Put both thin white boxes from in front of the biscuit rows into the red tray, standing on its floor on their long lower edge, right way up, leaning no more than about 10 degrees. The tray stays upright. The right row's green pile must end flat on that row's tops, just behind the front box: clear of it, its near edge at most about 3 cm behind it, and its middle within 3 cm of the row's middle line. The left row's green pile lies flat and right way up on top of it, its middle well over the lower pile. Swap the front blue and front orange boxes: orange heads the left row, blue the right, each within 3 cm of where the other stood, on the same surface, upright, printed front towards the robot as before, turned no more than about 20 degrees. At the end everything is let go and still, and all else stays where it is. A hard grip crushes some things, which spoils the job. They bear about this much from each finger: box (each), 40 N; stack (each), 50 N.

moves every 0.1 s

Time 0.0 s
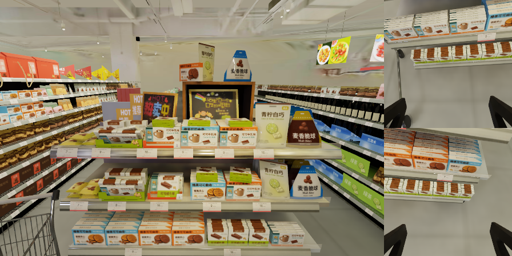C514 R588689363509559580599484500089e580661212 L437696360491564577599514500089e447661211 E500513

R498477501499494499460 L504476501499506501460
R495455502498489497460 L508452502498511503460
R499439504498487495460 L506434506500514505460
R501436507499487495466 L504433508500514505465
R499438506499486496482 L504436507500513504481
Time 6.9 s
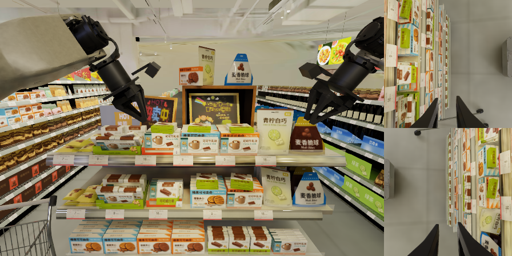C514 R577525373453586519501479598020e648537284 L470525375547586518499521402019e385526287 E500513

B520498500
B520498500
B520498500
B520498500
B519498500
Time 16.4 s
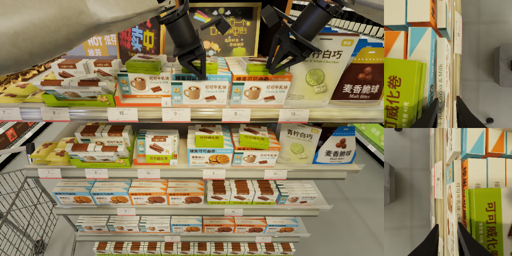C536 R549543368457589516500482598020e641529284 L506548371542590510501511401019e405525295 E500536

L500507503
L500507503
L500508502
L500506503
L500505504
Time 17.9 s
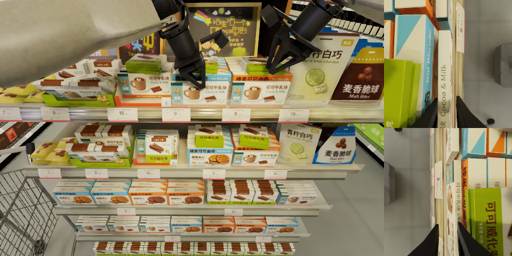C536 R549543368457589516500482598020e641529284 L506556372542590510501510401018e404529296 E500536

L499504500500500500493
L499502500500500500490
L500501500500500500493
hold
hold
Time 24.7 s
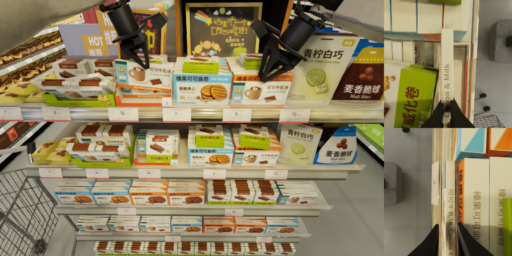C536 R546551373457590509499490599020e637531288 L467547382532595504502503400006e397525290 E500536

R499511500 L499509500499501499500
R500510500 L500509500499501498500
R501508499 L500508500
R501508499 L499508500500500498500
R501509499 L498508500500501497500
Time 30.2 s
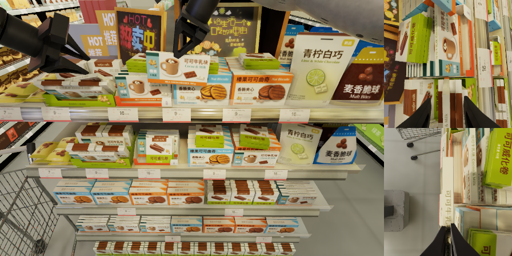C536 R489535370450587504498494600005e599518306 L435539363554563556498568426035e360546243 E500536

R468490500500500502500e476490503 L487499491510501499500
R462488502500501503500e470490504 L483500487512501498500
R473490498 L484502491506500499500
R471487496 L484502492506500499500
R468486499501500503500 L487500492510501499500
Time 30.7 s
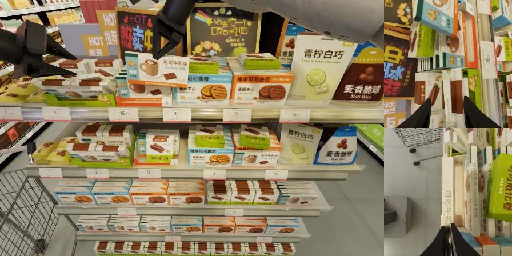C536 R474535371448586503499496600005e587516308 L430538359558551564497580440035e357549232 E500536

R467486501501500503500 L485501489510501498500
R472490497e477490499 L484503491506500499500
R482498501e484492499 L487502493506500499500
R490500507501500501500 L491501494506500499500
R494499508 L492502494505500499500
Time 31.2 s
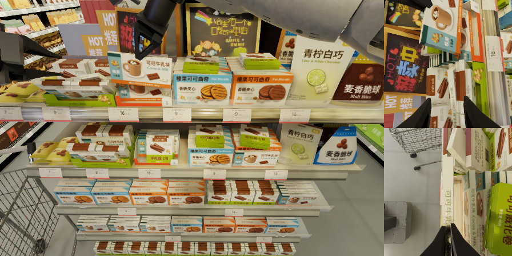C536 R464536372447585502498497600005e578516309 L424536355559540570499587451035e355552222 E500536

R497500508 L491503495504500499500
R496500505 L493502496503500500500
R495500504 L494502497503500500500
R494499503 L496502497503500500500
R495498503500500501500 L495503497502500500500
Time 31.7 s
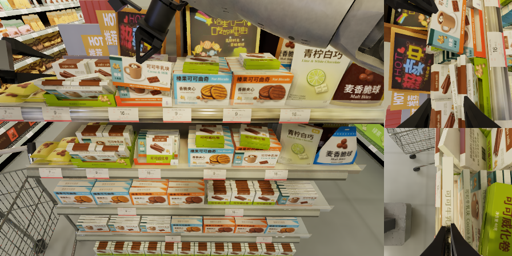C536 R463540375447585501499498600005e577518310 L421536353560535572499590456035e355554217 E500536

R496498503 L494502497503500499500
R497496503 L496502498
R498493501 L497503499
R498490499 L499503500
R498490499
R498490499 L500502500
R499490500 L500502500
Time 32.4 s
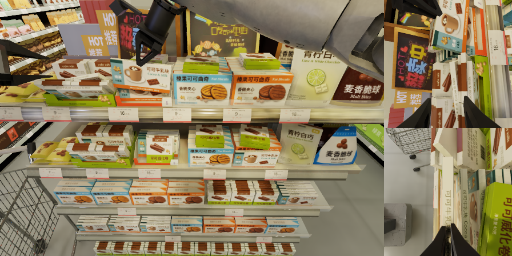C536 R463541376446584501499499600005e575519310 L420536352560533573500591459035e354554215 E500536

R499492499
R499495499
hold
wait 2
R500504500
R500507500
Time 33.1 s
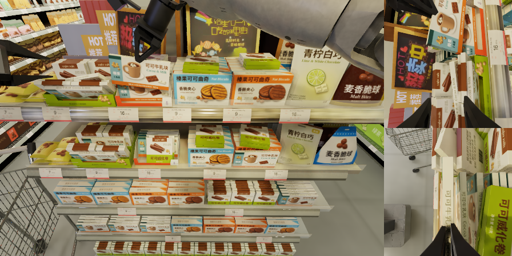C536 R463539376446584501499498600005e575518310 L420536352560533573500591459035e354554215 E500536

R500507500
R500508500
R500509501
R501508501
R501508501501500499500
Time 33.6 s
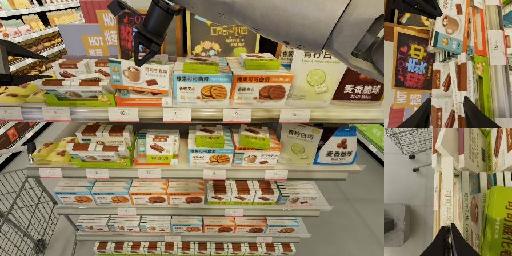C536 R462542375446584501499498600005e576519311 L420536352560533573500591459035e354554215 E500536

R501508501
R501507501
R504505501
R506504502
R508504502
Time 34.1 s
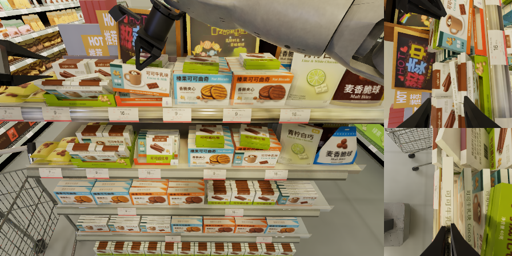C536 R463544375447585502498497600005e577520311 L420536352560533573500591459035e354554215 E500536

R507504502
R505507501
R502509501
R500509501
R500509502499500499500
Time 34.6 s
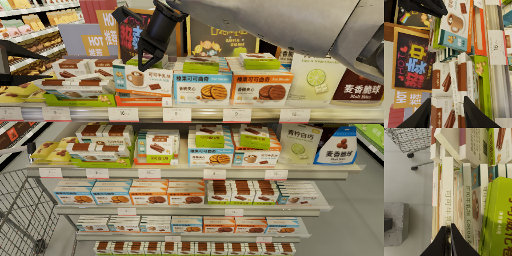C536 R464545375447585502499497600005e578521311 L420536352560533573500591459035e354554215 E500536

R500511502
R500509501
R498509501499500498500
R498510502499501497500
R497510501499501496500
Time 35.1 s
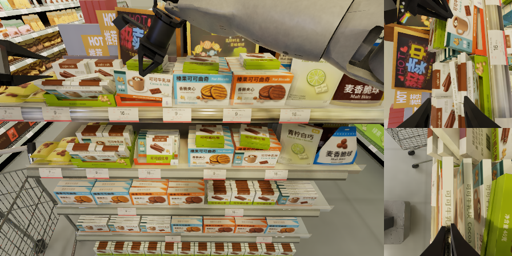C536 R463550376449586501499498600005e576522311 L420536352560533573500591459035e354554215 E500536

R496509500499500496500
R497507501499500496500
R497506502500500496500
R496506501500500496500
R496506501500500496500
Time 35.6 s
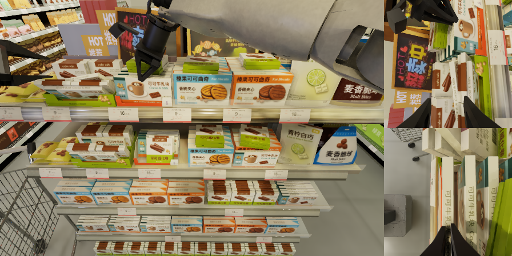C536 R462553376455589500498500600005e572521311 L420536352560533573500591459035e354554215 E500536

R496506500499500497500
R497504500
R499503500e497506502
R500502500
R500503500
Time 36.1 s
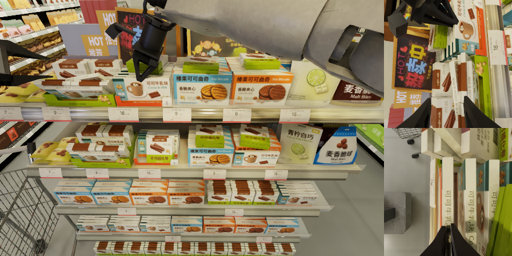C536 R461553376457590500498499600005e569521311 L420536352560533573500591459035e354554215 E500536

R501504501
R500503500
R500502500
hold
hold
hold
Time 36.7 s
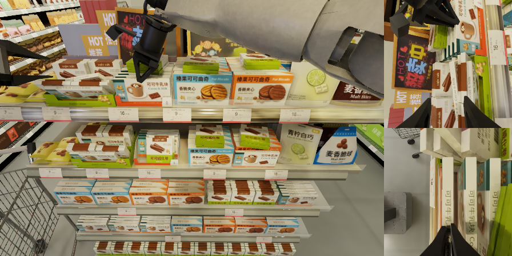C536 R461554376457590499498500600005e569521311 L420536352560533573500591459035e354554215 E500536

hold
hold
R500501500500500500514
R500501500500500499512
R500501500500500500507
hold
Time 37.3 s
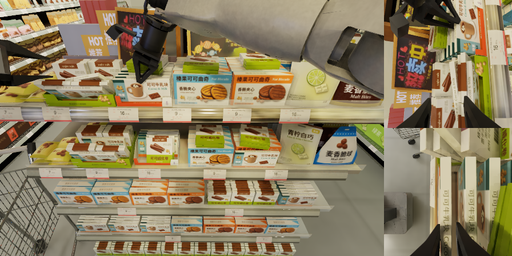C536 R461554376457590499499500600017e569521311 L420536352560533573500591459035e354554215 E500536

R500502500
hold
R500493500 L515503501502500500500
R500485500 L530504502504499500500
R500479500 L540506501505500501500
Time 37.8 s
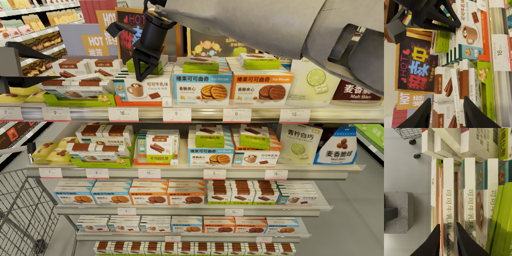C536 R462551376457590498499501600017e569520311 L426537353559530575500593463035e354554216 E500536

R499484500 L529505501503501501500
R501479501 L526504501503500500500
R503471502 L529503503504498500500
R504465505e490490496 L537506502505499500500
R502475504e493495498 L529505500503501500500
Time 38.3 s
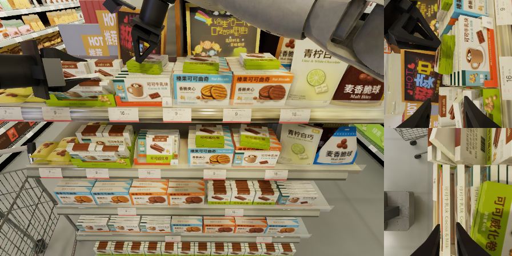C536 R463538377457590499499500600017e566514309 L442538354558524577500595470035e355553222 E500536

R511487509501501500500 L527506501503501501500
R523496516 L529504503504498500500
R530496521 L537505503505499500500
R523496516 L531506499503501501500
R523497517500502500493 L527505501503500500500
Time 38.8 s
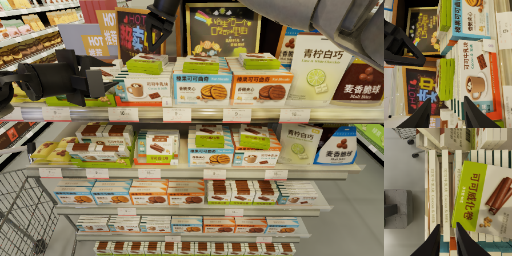C536 R472534384457590499500500600015e568513309 L456540354557519580500597477035e356552230 E500536

R526499518500502500493e507509503 L529503502504499500500
R531499522501502500492e508510503 L537506502505499500500
R521499513 L530505499503501500500e506505521
R524502517 L528506500503501500500e506507522
R527501519500501500505 L530507503504499500500
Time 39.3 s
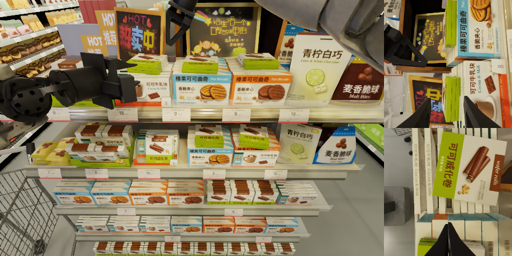C536 R482532390457590501501500600000e570514309 L467540355556513582500599484035e358553237 E500536

R531500522500502500505 L539512503504499500500
R520501514500501500505 L532510499
R521501515500501500505 L529504500503501500500
R525500517500501499505e495511503 L528503503505498500500
R532500522500502499505e492512504 L538504503505499500500
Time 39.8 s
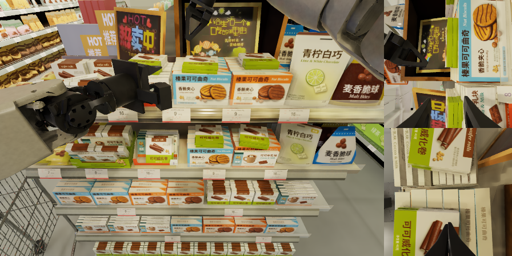C536 R495531399458591502503499600000e570516310 L481542357553506584501600492035e363553250 E500536

R518504514499501501505 L530506500
R513513511500500500505 L529505501503501500500e514509526
R512519511500500500505 L529503507505498500500e518512530
R515522513500500500505 L536508507503499500500
R512518510500501500505 L529507504
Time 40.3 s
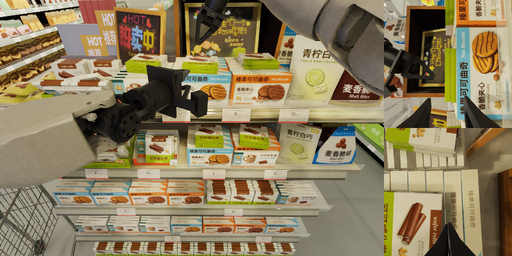C536 R503536406457590502504499600000e569520311 L499544358554502584500600498035e371556266 E500536

R507510505499501500505 L518504509501501500500
R503503501500500500505e499506501 L509502516
R501499500500500500505 L508503517
R499501499500499500505 L510503512
R500503500500500500505 L509502509
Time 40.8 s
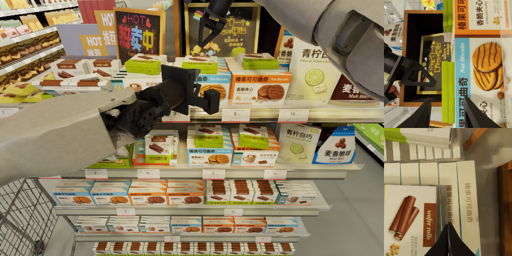C536 R507540407458591503506499600000e570525311 L505547364555501583500600499035e376559274 E500536

R500502500500500500505 L506502508
R500501500500500500505 L505502507501499500500
R500501500500500500505 L504502508
R500501500500500500505 L505502508
R501501500500500500505 L505501507
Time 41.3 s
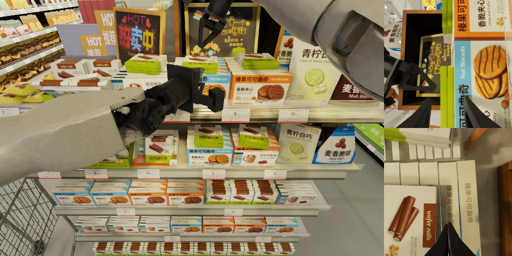C536 R507540407458591503506499600000e570525311 L508548367555501584499600500035e379560277 E500536

R500501500500500500505 L503501505
R500501500500500500505 L501501503
R499501500500500500505 L499501502
R500501500500500500505 L499501502
R500501500500500500505 L499501502
R500501500500500500505 L499501502
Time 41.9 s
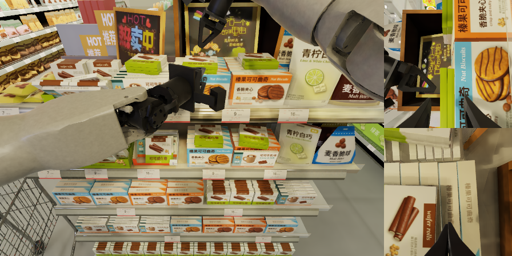C536 R507540407458591503506499600000e570525311 L508548368554500584500600500035e380560278 E500536

R500501500500500500505
R500501500500500500505
R500501500500500500505
R499504500500500500505 L500501502
R499507500500500500505 L500501505
R499508499500499500505 L500501506
R500510499499499500505 L500501506
R500510500499500500505 L500501506
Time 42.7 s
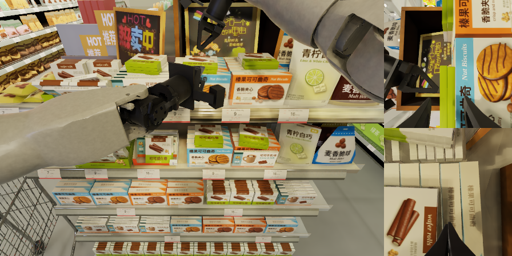C536 R506542407458591502505500600000e571526311 L508548371554500584500600500035e380560279 E500536

R499509500500500500505 L500501506500500499500
R499510500500500500505 L501501506
R499509499500500500505 L501501506
R500509500500500501505 L501500506
R500509499499500501505 L500500506
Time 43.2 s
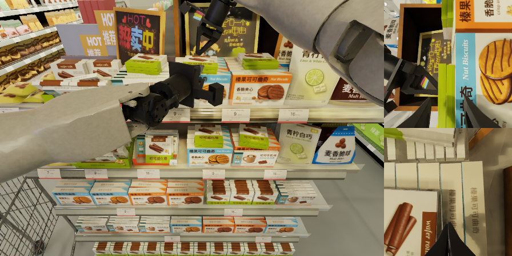C536 R505545407458591503504499600000e573527312 L507548374553500585500600500035e381560280 E500536

R500510500499500500505 L500500506
R499510500499500500505 L501500505501500500500
R498507496500500500505 L501500503
R499504493500500500505
R501502493500500500505
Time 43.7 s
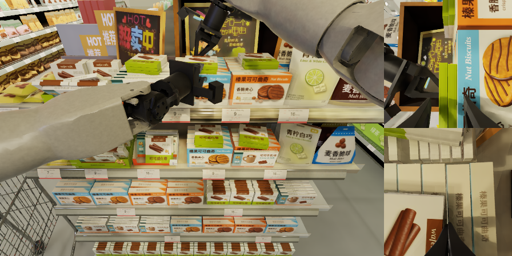C536 R504548405458591502504500600000e576529312 L507548376553499585500600501035e382560281 E500536

R503500495500500500505
R502500493500500500505
R500501493500500500505
R500501492499500501505
R500501493499500501505
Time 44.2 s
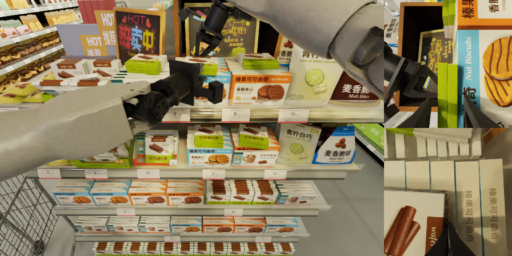C536 R505549402458591502504500600000e580529311 L507548376553499585500600501035e382560281 E500536

R501501493500500500505
R501501493500500500505
R501501492500500500505
R500501493500500500505
R500501493500500500505
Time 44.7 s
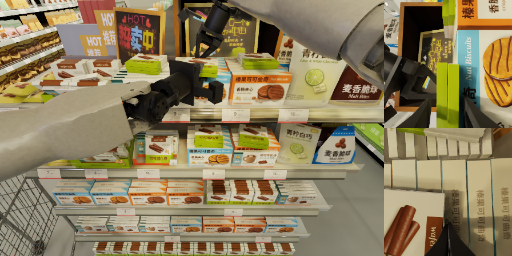C536 R505549399458591502504500600000e585529311 L507548376553499585500600501035e382560281 E500536

R500501492499500500505
R500501492499500501505
R501501496500500501505e506495498
R501501499500500500505e503495498
R502499500500500499505
